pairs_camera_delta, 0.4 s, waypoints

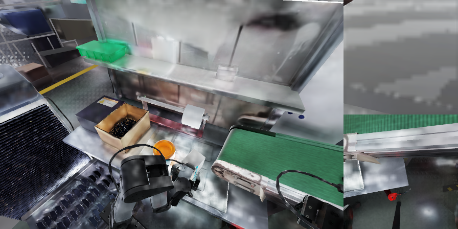R 372 264 336, 24 37 90, 84 39 -38, 98. L 89 283 703, 47 -32 82, 86 37 -35, 98. Camera 731, 1 -72 -69

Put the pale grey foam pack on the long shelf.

R: position x=+0 y=+0 z=+0 | L: position x=-1 y=-1 z=+1 rotation rx=+0.2 ry=+0.2 rz=-0.4 grip=-18
